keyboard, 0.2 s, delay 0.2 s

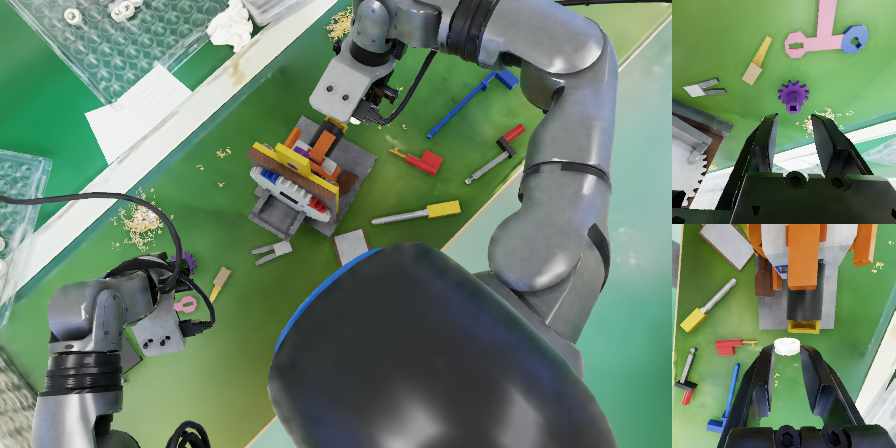R 25 640 275, -14 95 -29, -86 3 52, 23. L -220 691 70, -3 97 26, -99 1 -16, 32. Camera 765, 0 98 19, 100 0 0

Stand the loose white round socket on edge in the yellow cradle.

R> a2 f1 s1 x23
